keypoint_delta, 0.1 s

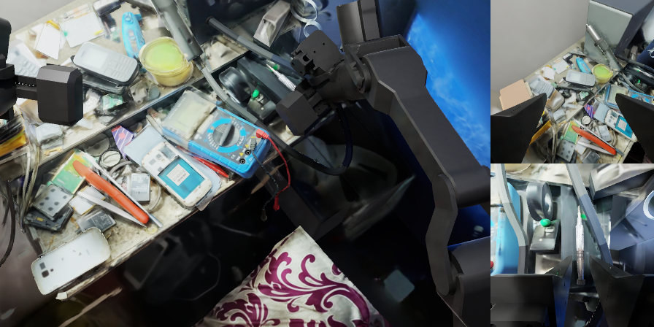R 103 725 437, -40 83 39, 71 1 71, 21. L -266 515 339, 10 67 74, 99 2 -16, 86. Camera 785, 0 92 38, 100 0 0

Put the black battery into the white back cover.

R526465473503501501497502495 L509524489494526475492529467
